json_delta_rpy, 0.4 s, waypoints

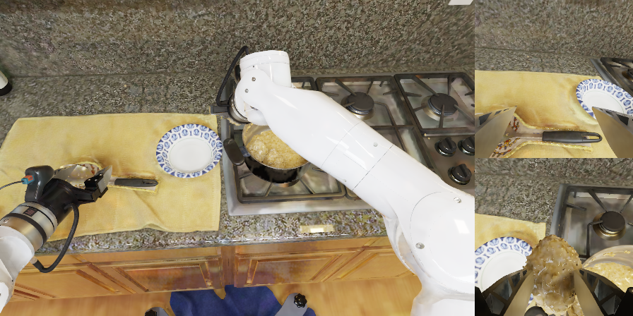R 676 -67 196, 57 10 -82, 9 -99 -6, 32. L 561 275 172, 87 -25 -42, -20 -97 15, 85. Camera 171 -8 770, 54 -7 -84, -10 -99 2

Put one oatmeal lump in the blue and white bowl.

{"right": {"position": {"x": 11.4, "y": 87.7, "z": -19.4}, "rotation": {"roll": 2.1, "pitch": -1.4, "yaw": 12.0}, "grip": 0.00}}
